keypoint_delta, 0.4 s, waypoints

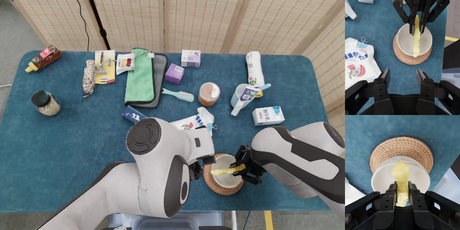R 239 740 94, -43 90 -12, 22 -3 -98, 16. L 93 651 114, 41 91 4, 17 -4 -98, 46. Camera 831, 2 93 37, 100 -3 0

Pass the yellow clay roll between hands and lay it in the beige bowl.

R499509500495500528506500477 L500500500499501503501500494
